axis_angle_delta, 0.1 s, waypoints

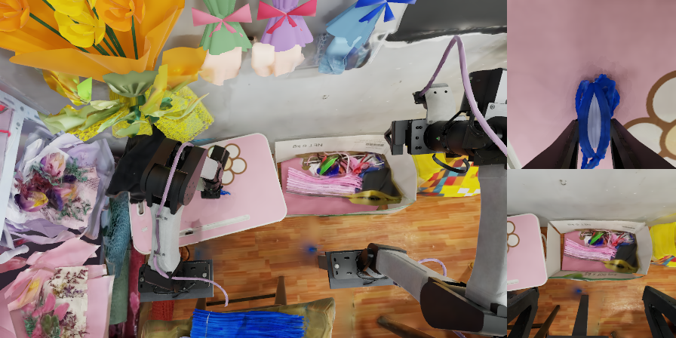R 281 -318 492, 46 0 -89, 2 -100 0, 90. L 289 196 49, 0 19 -98, 100 -4 0, 26. Camera 59 36 1029, 29 -1 -96, -6 -100 -1

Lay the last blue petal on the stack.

right position: 0.0 0.0 0.0
left position: 0.1 0.4 0.0; rotation: 0.59 0.24 0.77 1.4; gripper: 2.0
